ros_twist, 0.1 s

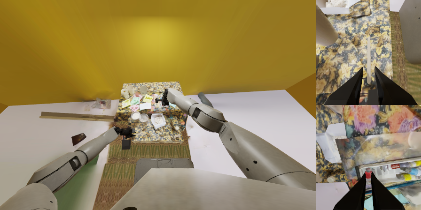R 687 -3 146, -2 16 -99, 99 10 0, 12. L 405 299 18, 6 -65 -76, -100 -9 0, 29. Base. Camera 161 59 969, 54 0 -84, 0 -100 0

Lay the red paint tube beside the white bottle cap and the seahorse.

right_twist: {linear: {x: -0.004, y: -0.009, z: 0.017}, angular: {x: 0.00, y: 0.00, z: 0.00}}
right_gripper: {position: 0.008}
left_twist: {linear: {x: 0.000, y: 0.000, z: 0.000}, angular: {x: 0.00, y: 0.00, z: 0.00}}
left_gripper: {position: 0.030}
cmd_vel: {linear: {x: 0.000, y: 0.000}, angular: {z: 0.00}}
